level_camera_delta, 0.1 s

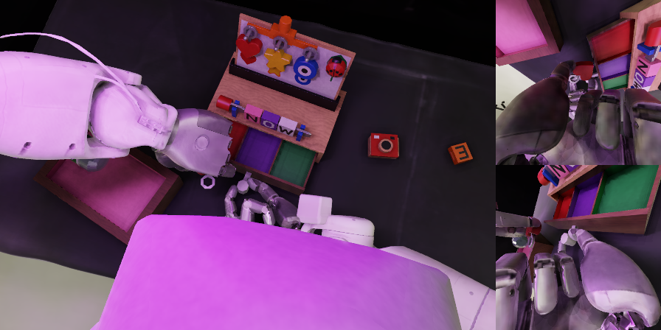R -8 755 180, -39 18 90, 92 0 40, 17, tips -45 -83 196, -44 -109 196, -26 -77 97, -6 -78 92, 12 -86 82. L -70 702 208, 0 98 18, 100 0 1, 41, tips -49 72 196, -49 126 197, -27 81 95, -5 83 90, 13 89 80. Camera 794, 0 96 28, 100 0 0

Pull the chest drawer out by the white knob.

R499500497500500500483i500500500 L500500500500500500459t500500500i500500500m500500500
